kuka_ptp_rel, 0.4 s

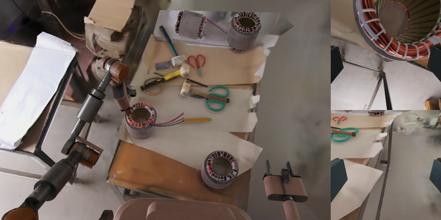R joints 59 -73 -80 -121 19 23 0, 362 -415 164, 93 0 -37, 1 -100 3, 78. L joints -134 -94 116 -75 -27 113 40, 575 235 194, -4 -16 -99, -96 -27 8, 78. Camera -12 50 1329, 45 1 -89, 7 -100 2

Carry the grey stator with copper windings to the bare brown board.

R: GRIP(77.4)
L: PTP_REL {A1 -4.18, A2 -1.87, A3 2.88, A4 7.61, A5 -3.07, A6 -4.22, A7 12.94}
